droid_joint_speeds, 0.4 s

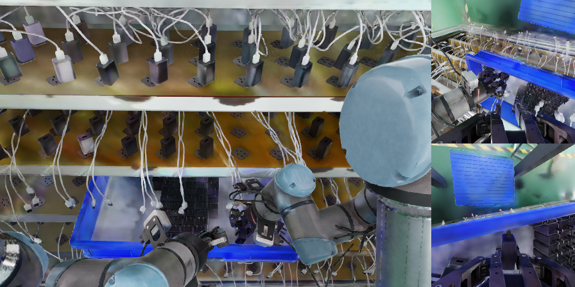R joints 107 -63 139 -181 -76 30, 370 -81 -153, 17 30 -94, 15 94 32, 25. L joints -10 -90 151 -170 -44 -102, 264 8 13, 68 -34 -65, 0 89 -46, 28. Camera -110 6 661, 71 -2 -70, -1 -100 1

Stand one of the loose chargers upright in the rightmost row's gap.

[-0.20, -0.04, 0.12, -0.09, 0.42, 0.39, 1.00, 0.07, 0.28, -0.01, -0.41, 0.00, 0.11, 0.68]
